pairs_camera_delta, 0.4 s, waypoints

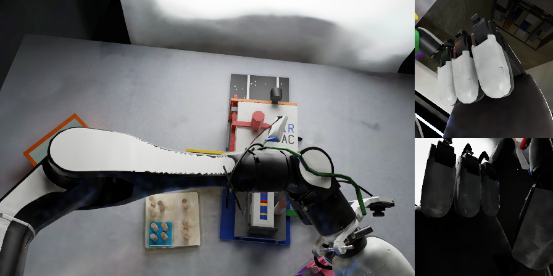R 367 53 509, -68 26 69, 14 96 -23, 18, tips 46 94 67, 49 49 71, 28 75 5, 41 72 -10, 52 72 -28. L 247 232 589, -10 64 76, 55 67 -49, 6, tips 36 -87 69, 37 -54 71, 22 -73 10, 36 -72 -4, 50 -71 -18. Camera 731, 0 -41 -91

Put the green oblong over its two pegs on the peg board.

R: position x=-106 y=-22 z=+8 rotation rx=+1.0 ry=-17.3 rz=+7.2 grip=+18 thumb thumb_x=+0 thumb_y=+4 thumb_z=+1 index index_x=+0 index_y=-5 index_z=+2 | L: position x=-76 y=-53 z=-43 rotation rx=-11.2 ry=+0.4 rz=-24.5 grip=-6 thumb thumb_x=+0 thumb_y=+0 thumb_z=+0
